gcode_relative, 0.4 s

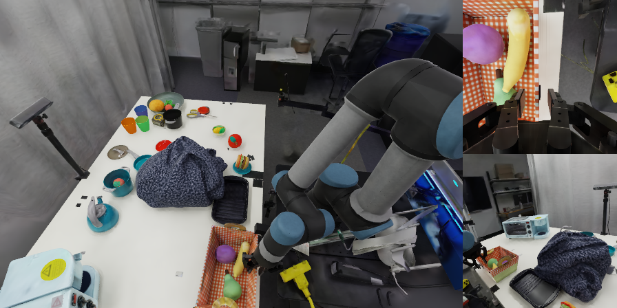R 263 287 96, 21 10 -97, -98 -1 -21, 31. Camera 316 527 910, 8 -68 -73, -99 -12 0

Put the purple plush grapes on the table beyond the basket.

G91 G1 X27.9 Y-2.1 Z38.0 A-2.2 B8.8 C20.9 S50.6
